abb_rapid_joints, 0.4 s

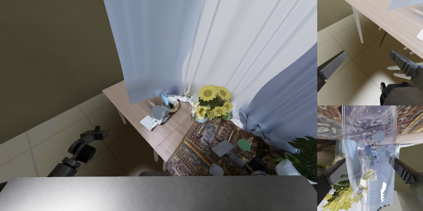R joints 104 -92 117 47 89 -47 -118, 438 -391 78, 85 45 -27, -46 89 1, 68. L joints -79 -91 106 -97 22 43 -26, 493 425 113, 72 0 -70, 2 -100 2, 78. Torso joints 64. Base. Camera 81 1 870, 66 -1 -75, -1 -100 0
T_ROB_R: MoveAbsJ [103.7,-91.7,116.9,46.8,88.7,-47.1,-117.7], vmax, fine, tool0;
T_ROB_R: g_MoveTo 68.3;
T_ROB_L: MoveAbsJ [-78.6,-91.4,106.4,-96.6,21.5,42.7,-25.9], vmax, fine, tool0;
T_ROB_L: g_MoveTo 77.6;
Set_torso [63.6];
Set_base [0.0,0.0,0.0];

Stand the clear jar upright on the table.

T_ROB_R: MoveAbsJ [102.9,-91.5,116.8,48.4,88.8,-47.5,-117.3], vmax, fine, tool0;
T_ROB_R: g_MoveTo 78.0;
T_ROB_L: g_MoveTo 77.5;
Set_base [0.0,0.0,0.1];
